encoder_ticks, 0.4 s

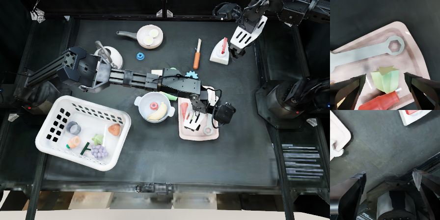R joints -36 -20 31 1 79 5, 131 -267 167, -1 0 -100, 77 -64 -1, 62. L joints -5 51 -45 -6 71 19, -73 -134 35, -9 -20 -98, -91 41 0, 62. Camera -318 -13 784, 35 0 -94, 2 -100 0
1642,1819,2400,2058,2948,2103,62,1995,2632,1540,1984,2859,2265,62

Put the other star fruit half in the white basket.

1642,1819,2400,2058,2948,2103,63,1992,2647,1536,1984,2855,2265,63
